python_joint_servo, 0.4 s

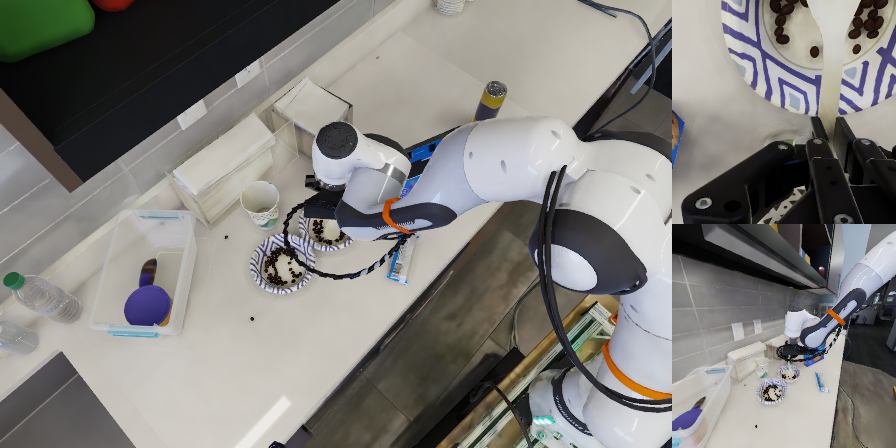R joints 4 26 5 -113 -25 149 71, 661 73 78, 23 -16 -96, 68 73 5, 13. Camera 210 430 1043, 35 -28 -89, -64 -77 -1
arm.servo_j([0.064, 0.449, 0.083, -1.967, -0.439, 2.598, 1.243])
arm.gripper.move(0.013)

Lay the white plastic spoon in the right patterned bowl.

arm.servo_j([0.065, 0.523, 0.076, -1.926, -0.481, 2.646, 1.212])
arm.gripper.move(0.000)
